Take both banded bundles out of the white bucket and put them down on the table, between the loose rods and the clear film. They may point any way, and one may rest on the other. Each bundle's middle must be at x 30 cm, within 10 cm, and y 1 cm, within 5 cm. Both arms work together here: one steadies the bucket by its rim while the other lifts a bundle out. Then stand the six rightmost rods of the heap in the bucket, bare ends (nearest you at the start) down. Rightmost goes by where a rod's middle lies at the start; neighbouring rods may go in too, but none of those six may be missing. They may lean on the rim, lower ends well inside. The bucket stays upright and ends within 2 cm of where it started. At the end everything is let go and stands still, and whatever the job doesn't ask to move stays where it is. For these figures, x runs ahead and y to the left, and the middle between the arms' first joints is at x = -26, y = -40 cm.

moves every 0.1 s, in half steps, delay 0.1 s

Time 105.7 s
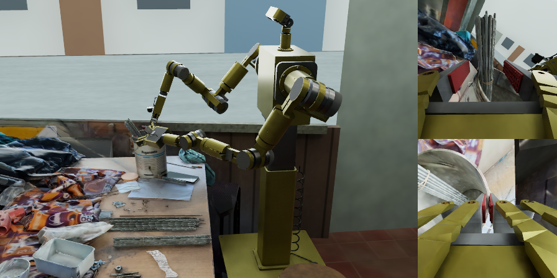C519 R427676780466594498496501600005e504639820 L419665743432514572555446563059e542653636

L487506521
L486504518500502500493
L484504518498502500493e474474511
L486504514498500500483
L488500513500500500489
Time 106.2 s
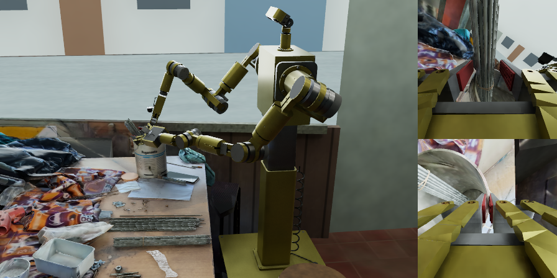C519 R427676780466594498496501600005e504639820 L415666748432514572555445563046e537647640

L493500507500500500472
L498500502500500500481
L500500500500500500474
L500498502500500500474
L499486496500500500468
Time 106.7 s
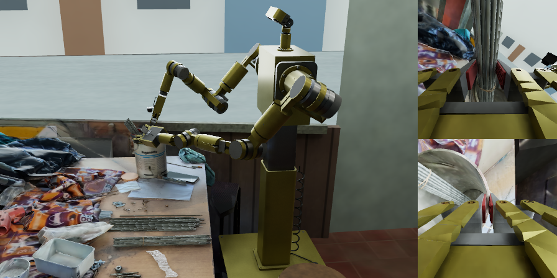C519 R427676780466594498496501600005e504639820 L413667749432515572555446563033e535645641

L497470492502500500468
L492440483502500498468
L489416476
L487400474
L485398472
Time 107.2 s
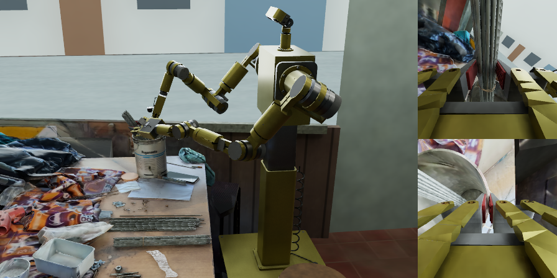C519 R427676780466594498496501600005e504639820 L412654745433516572555445563033e533644637

L485394472e462460453
L485394472e458452450
L488400468
L490398465
L496402455
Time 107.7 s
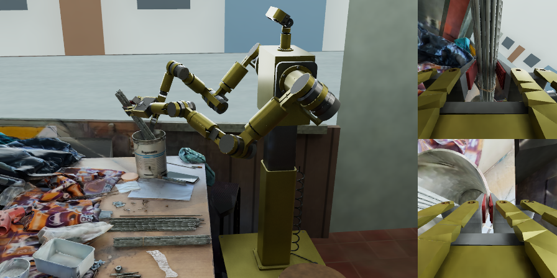C519 R427676780466594498496501600005e504639820 L409627737432516572555445564033e525634627

L501406446
L503414444
L505420444
L503442458
L501462474
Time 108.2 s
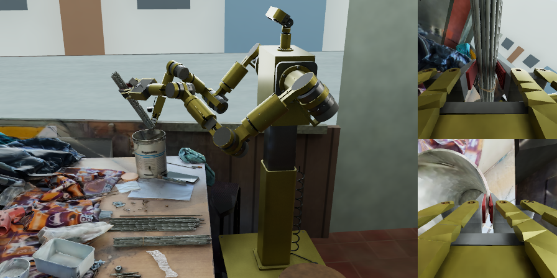C519 R427676780466594498496501600005e504639820 L409604724432515572555446563033e520624615

L500482488
L498494498
hold
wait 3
L501506490498498500490e502502496
L500526466491496495490e505500478
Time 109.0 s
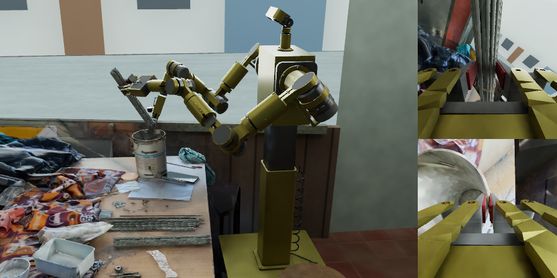C519 R427676780466594498496501600005e504639820 L409601721432515572555445564033e520622611

L500554434483492490490e506494456
L503576400476488485490e512492435
L511592366468484480490e518486420
L520598339466480480490e526482408
L531600316462478479490e533476401
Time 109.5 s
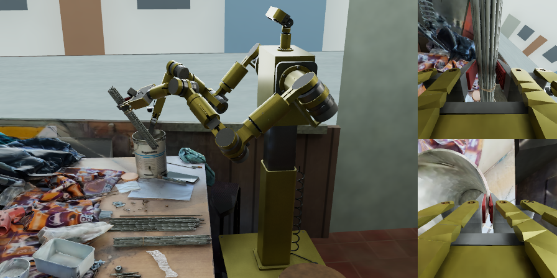C519 R427676780466594498496501600005e504639820 L412620696429540558539454580033e523620597

L547598300459474475490e539470402
L561586288459472475490e544466405
L571570289461472477490e550464410
L578554300464472479490e550464420
L579538320468474484490e549466432
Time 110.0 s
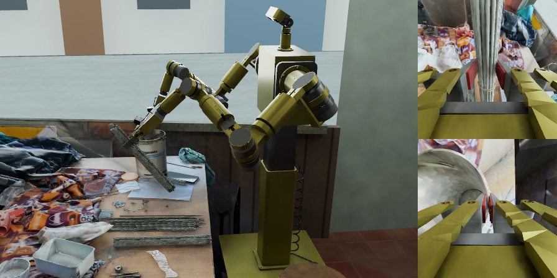C519 R427676780466594498496501600005e504639820 L429643641432571519508482598033e534612573

L573524352473478487490e543470447
L556514388479484489490e533474462
L535506434487492494490e519484478
L511500475496496498490e507494493
L501500496
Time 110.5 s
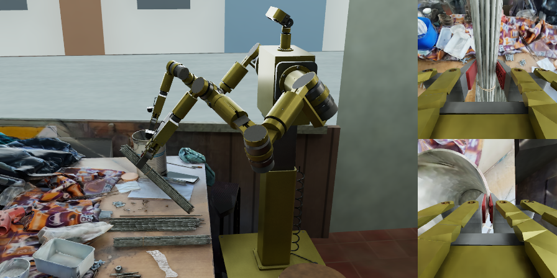C519 R427676780466594498496501600005e504639820 L443648610439579494492501600033e543605561

hold
hold
hold
L498506498e498502502
L488524497499500496490e493508507
L478550497499500490490e484514518
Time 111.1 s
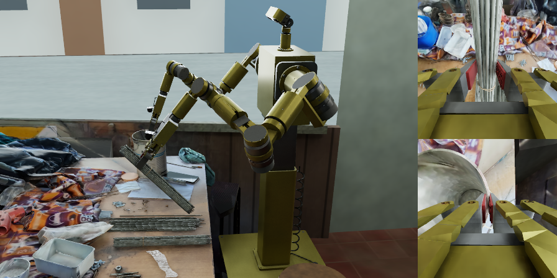C519 R427676780466594498496501600005e504639820 L443649610440579494491501600033e542606562

L470572496500500486490e479520526
L468590496500500482490e476526533
L470606498503500480490e473530539
L474616499503498478490e472532545
L482624500501498476490e469532551
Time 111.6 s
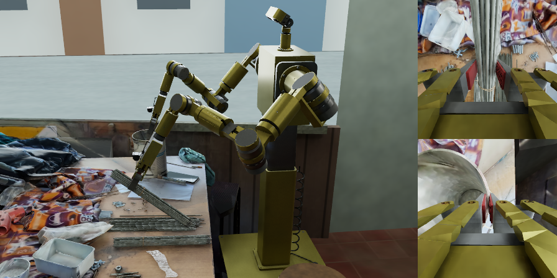C519 R427676780466594498496501600005e504639820 L435673609453588495491501600033e536612570

L492626501503500478490e474532549
L502622502503500478490e478530548
L512614503503500478490e478526550
L516602502502500482490e483524542
L518584504502500486490e487520537
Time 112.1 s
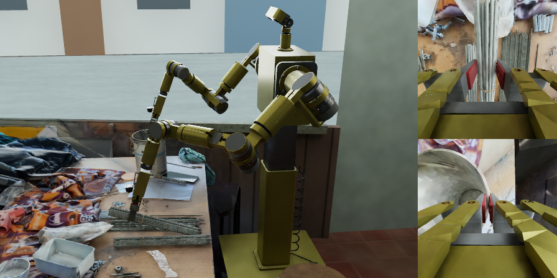C519 R427676780466594498496501600005e504639820 L434704609471596496492501600032e530619582

L518562502502500488490e490514529
L512536503501500492490e494506519
L504514502e497502508
hold
hold
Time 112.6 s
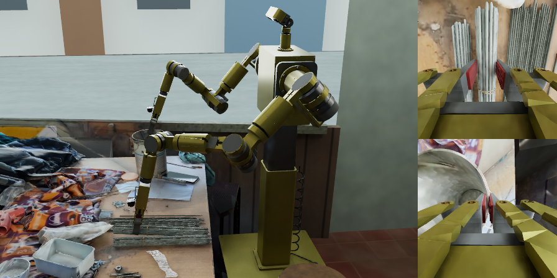C519 R427676780466594498496501600005e504639820 L437716609478598497492501600032e528622588

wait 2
R500500500500500500537 L498510500500500500504
R500500502500500500537 L496520499
R500500502500500500531 L496520501500500498514
R500500500500500500511 L498518500e496518528
L498510500500500498511e501522522
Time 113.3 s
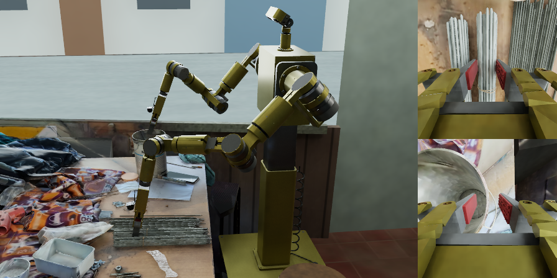C519 R427677780466594498496501600040e504639820 L436719609478598497492501600037e527623590

L499508506
L500504502
hold
R504484502 L500486500
R507470505500500498500 L500472500
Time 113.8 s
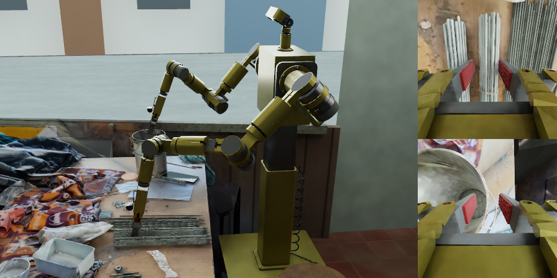C519 R427676781466594498496500600040e503638820 L436720610479598498492501600044e527625593

R515448510501500496500 L504450515
R524432515501500494500 L509432527
R526428517501500494500 L512430548500500500493
R528432518 L518434563500500500493e496504514
R530434518499500496500 L520436569500500502489e494506519
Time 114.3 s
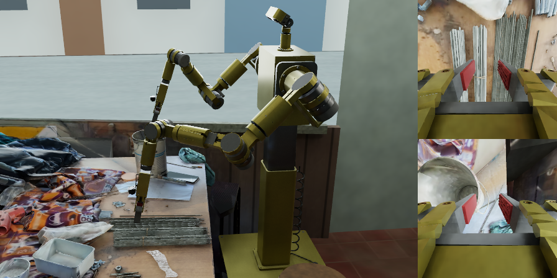C519 R433662786471596500497499600040e499631819 L438704617480598497492501600039e526622591

R532436520499500494500 L519438575500500502495
R530436520 L519438571500502500492
R530436520501500496500 L518438569502502500495
R524454515e485466510 L514456548500502500495
R515470510e488476517 L508472531
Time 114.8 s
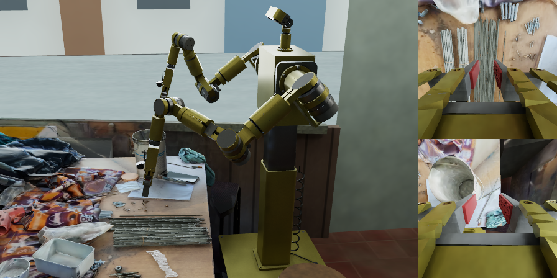C519 R442645791475597500496499600040e495623818 L444688635479598498492501600026e523621597

R505486509 L504486517e498508516
L501498506e503512510
L502502502
hold
hold
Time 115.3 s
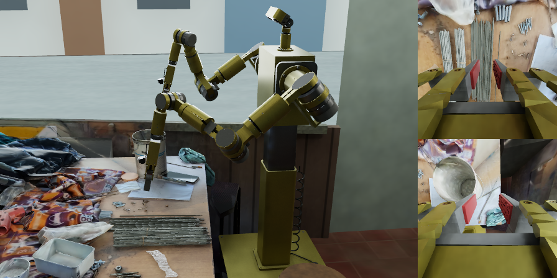C519 R444642791475597500496500600040e494620819 L444685638479598497492501600025e523622601

L504542517501500496500e504520519
L524634551502502484500e511558560
L557698576503506476500e521580589
L562662564501506480500e523564573
L534570531499502490500e510526534
L509512507
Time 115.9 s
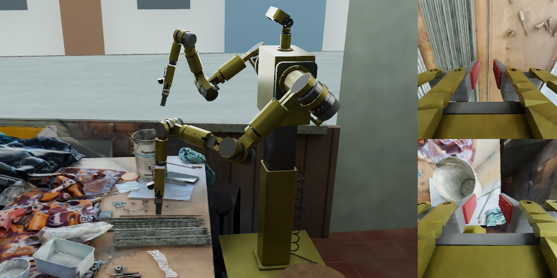C519 R444642791475597500496500600040e494620819 L454719651493600499495501600025e526634614

hold
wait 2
L498502500
L496504499
L496504499
L496502501
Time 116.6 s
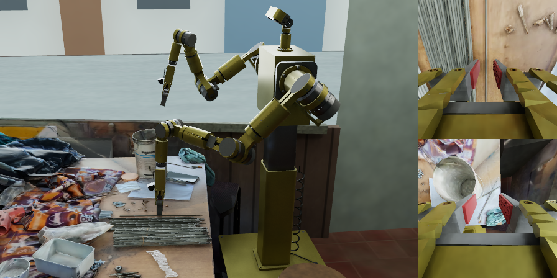C519 R444642791475597500496500600040e494620819 L454720651493600499495501600025e526634616

L498502502
L498502500
L498504500
L496504501
L496504501
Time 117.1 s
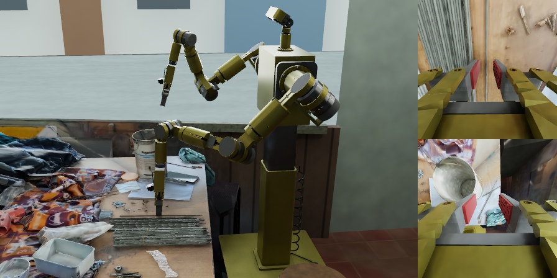C519 R444642791475597500496500600040e494620819 L453720651493600498495501600025e525634616

hold
L500502500
L498504500
L498504502
L500504502
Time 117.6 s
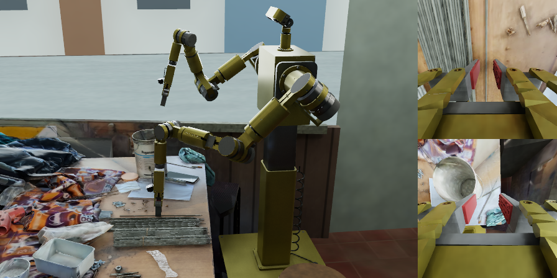C519 R444642791475597500496500600040e494620819 L453721651493600498495501600025e525634617

L500504500
hold
L500504500
L500504500
L500504500
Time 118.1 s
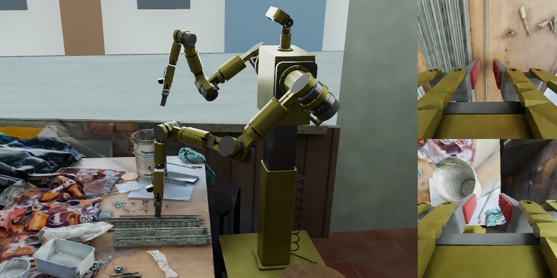C519 R444642791475597500496500600040e494620819 L452722651493600499495501600025e525634617

L500504500
L500504500
L500504500
L500504500
L500504500
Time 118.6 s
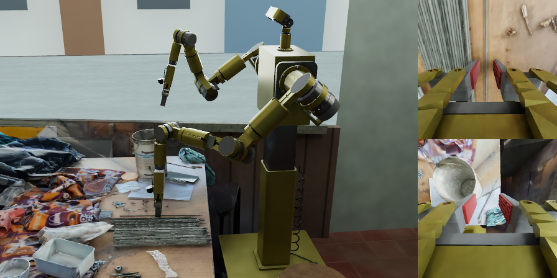C519 R444642791475597500496500600040e494620819 L452723651493600499495501600025e525634617

L500504500
L500504500
L500504500
L498504500
L500500500
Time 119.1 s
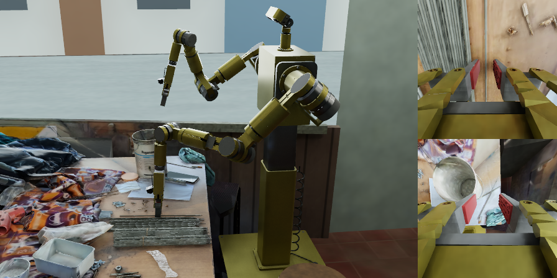C519 R444642791475597500496500600040e494620819 L452723651493600498496501600025e525634617

L500500500
L500500500
L500498498
L500498498
hold
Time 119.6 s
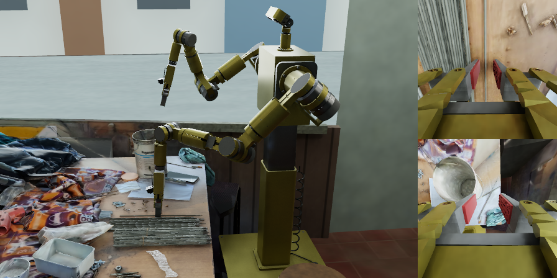C519 R444642791475597500496500600040e494620819 L452723652493600499496501600025e525634617

hold
hold
L500492500
L500482500
L501462476508500497500
L502444450517500492500
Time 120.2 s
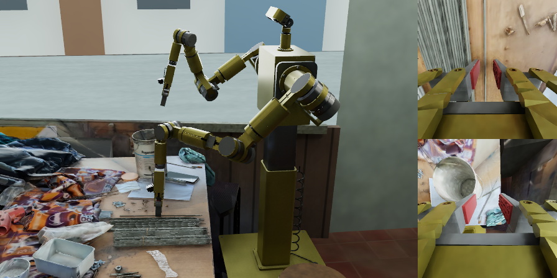C519 R444642791475597500496500600040e494620819 L453720651494600500496500600025e525633616

L490458465511500495500
L481478490
L490492501
hold
hold
